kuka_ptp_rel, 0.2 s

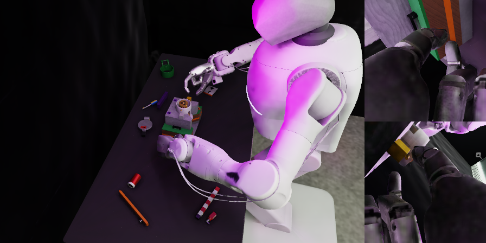R joints 15 -48 54 106 -89 -4 3, 402 -74 154, 8 87 -49, -100 9 -1, 29, tips -49 -74 200, -46 -111 199, -28 -77 98, -6 -78 91, 12 -85 82. L joints 46 -58 22 94 -66 0 -13, 443 136 71, -7 -76 -64, 89 24 -39, 5, tips -42 90 191, -42 102 190, -26 79 99, -6 81 93, 13 87 83. Camera 227 890 994, 16 -67 -72, -97 -22 0

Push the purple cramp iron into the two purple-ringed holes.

R: PTP_REL {A1 -0.16, A2 -0.51, A3 0.34, A4 0.16, A5 0.41, A6 0.10, A7 0.23}
R: GRIP(31.9)
L: GRIP(4.6)
